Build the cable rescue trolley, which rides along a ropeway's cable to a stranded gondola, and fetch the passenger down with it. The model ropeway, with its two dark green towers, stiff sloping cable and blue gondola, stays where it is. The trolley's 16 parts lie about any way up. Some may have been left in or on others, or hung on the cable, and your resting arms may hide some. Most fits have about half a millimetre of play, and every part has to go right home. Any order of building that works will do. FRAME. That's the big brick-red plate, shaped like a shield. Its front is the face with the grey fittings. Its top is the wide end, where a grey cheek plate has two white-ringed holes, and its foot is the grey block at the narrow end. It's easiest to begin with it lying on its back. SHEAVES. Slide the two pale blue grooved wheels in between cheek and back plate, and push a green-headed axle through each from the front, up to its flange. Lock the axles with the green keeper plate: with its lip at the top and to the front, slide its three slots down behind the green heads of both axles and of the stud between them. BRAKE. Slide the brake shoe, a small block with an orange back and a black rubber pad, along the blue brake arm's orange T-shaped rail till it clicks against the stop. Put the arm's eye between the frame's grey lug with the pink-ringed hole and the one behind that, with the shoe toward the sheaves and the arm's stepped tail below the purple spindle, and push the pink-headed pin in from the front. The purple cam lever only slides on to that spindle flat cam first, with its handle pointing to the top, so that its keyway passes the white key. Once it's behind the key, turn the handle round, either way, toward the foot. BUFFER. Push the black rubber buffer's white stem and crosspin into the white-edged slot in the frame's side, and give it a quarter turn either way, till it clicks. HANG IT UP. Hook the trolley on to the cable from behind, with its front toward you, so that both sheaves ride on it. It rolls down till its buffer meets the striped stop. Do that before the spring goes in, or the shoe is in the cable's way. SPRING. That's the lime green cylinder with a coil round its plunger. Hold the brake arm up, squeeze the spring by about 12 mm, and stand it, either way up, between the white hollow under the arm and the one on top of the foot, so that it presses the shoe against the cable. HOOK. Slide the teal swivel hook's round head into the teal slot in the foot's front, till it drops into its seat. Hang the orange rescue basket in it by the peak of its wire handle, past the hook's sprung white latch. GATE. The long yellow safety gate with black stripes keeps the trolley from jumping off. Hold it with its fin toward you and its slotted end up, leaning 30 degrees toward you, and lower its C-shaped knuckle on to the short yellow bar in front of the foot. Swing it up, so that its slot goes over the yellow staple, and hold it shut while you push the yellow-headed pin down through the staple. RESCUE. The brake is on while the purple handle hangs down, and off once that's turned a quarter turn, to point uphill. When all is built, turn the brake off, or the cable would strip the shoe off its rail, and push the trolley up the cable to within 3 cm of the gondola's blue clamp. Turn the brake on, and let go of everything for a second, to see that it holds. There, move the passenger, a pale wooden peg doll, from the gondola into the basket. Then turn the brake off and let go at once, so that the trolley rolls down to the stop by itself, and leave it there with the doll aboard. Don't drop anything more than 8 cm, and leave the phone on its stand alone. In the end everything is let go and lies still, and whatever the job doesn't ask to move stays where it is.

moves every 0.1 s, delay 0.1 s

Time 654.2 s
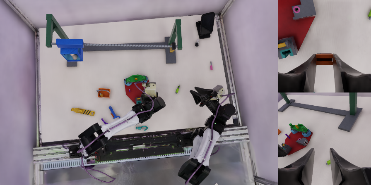C579 R567797310439505579577528558029 L516827300522579557597478492028

L496465498481516476490
R485500497499501502505 L498467495483516478490
R471500494499501504505 L498471492484515480490
R459501491499502506500 L498472489485515482490
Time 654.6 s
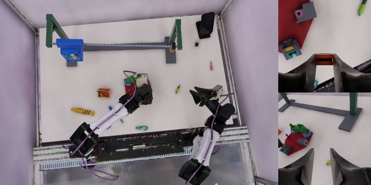C579 R565797310438505579576527558032 L511821304541581542591459490028

R472506493497505506500 L501475487489513486490
R476510497494508508500 L500473489489512486490
R477514500492510509500 L500469491490511485490
R468514497493510509500 L497465494489511483490
